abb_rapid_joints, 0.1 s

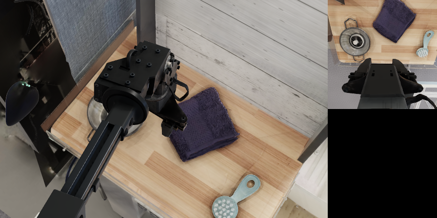R joints 15 -2 20 1 73 11, 268 69 149, -2 0 -100, 3 -100 0, 45. Camera 61 -91 764, 34 23 -91, 57 -82 0
MoveAbsJ [14.6,-1.7,19.5,1.0,73.1,10.8], vmax, fine, tool0;
g_MoveTo 45.2;

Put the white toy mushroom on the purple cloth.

MoveAbsJ [21.5,3.0,17.3,1.3,70.5,10.7], vmax, fine, tool0;
g_MoveTo 42.0;
